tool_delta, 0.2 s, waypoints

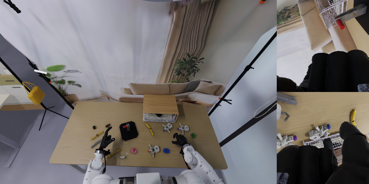R 339 1135 444, -71 65 28, -44 -9 -89, 31, tips -3 -124 209, 9 -160 201, -20 -127 106, -7 -125 94, 13 -116 90. L -194 1065 452, 89 -28 37, -34 16 93, 92, tips -61 96 205, -43 219 206, -19 130 105, -5 128 94, 12 123 87. Camera 1270, 1 74 67, 100 -1 0

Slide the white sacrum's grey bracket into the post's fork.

R524496475503511501501 L500500500500500500500
